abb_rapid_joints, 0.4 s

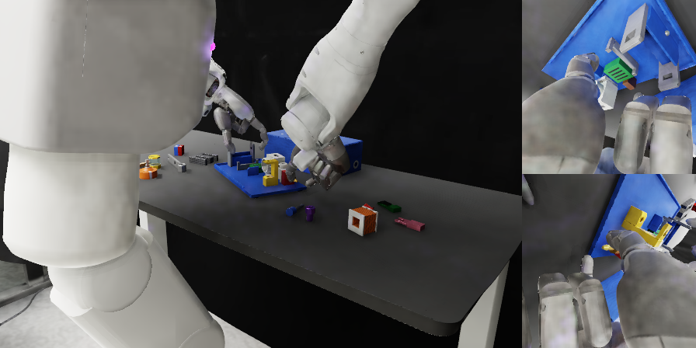R joints 96 -48 -54 104 -42 -38 -17, 360 -156 35, -5 58 -81, -81 45 37, 33, tips -43 -78 196, -40 -118 196, -19 -80 97, 0 -82 92, 20 -87 81. L joints 106 -25 -59 92 -79 -21 -11, 416 67 68, -7 -16 -98, 91 -42 0, 69, tips -52 63 200, -51 142 200, -17 78 100, 1 80 93, 21 82 84. Camera -416 -699 347, 73 62 -30, 65 -76 0
T_ROB_R: MoveAbsJ [95.5,-47.9,-54.1,104.5,-42.5,-37.8,-16.6], vmax, fine, tool0;
T_ROB_R: g_MoveTo 33.1;
T_ROB_R: Set_thumb [-43.3,-78.1,196.4];
T_ROB_R: Set_index [-39.7,-118.2,195.9];
T_ROB_R: Set_middle [-19.2,-79.9,96.5];
T_ROB_R: Set_ring [0.2,-82.0,92.4];
T_ROB_R: Set_little [20.0,-87.5,80.9];
T_ROB_L: MoveAbsJ [106.1,-25.0,-59.3,92.4,-79.0,-21.4,-11.0], vmax, fine, tool0;
T_ROB_L: g_MoveTo 68.9;
T_ROB_L: Set_thumb [-51.9,62.5,199.9];
T_ROB_L: Set_index [-51.1,142.3,199.7];
T_ROB_L: Set_middle [-16.6,78.2,100.3];
T_ROB_L: Set_ring [1.2,79.7,92.9];
T_ROB_L: Set_little [20.8,82.4,84.1];

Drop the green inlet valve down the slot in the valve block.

T_ROB_R: MoveAbsJ [96.8,-48.6,-54.5,105.6,-42.7,-37.4,-17.3], vmax, fine, tool0;
T_ROB_R: g_MoveTo 35.0;
T_ROB_R: Set_thumb [-43.0,-78.7,196.2];
T_ROB_R: Set_index [-39.5,-117.5,195.7];
T_ROB_L: g_MoveTo 71.3;
T_ROB_L: Set_index [-50.7,141.5,199.8];
